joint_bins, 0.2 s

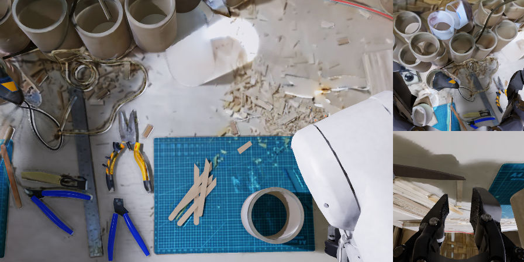R joints 7 -112 -102 -131 -79 22 60, 181 -248 31, 34 0 -94, -2 100 0, 28. L joints 82 -51 -110 -126 35 -3 -73, 457 335 372, 78 -24 -57, -28 -96 2, 120. Camera 218 20 952, 17 -1 -98, -3 -100 0

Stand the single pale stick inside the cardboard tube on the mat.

126 129 129 131 130 127 127 58 128 128 128 128 128 128 128 255
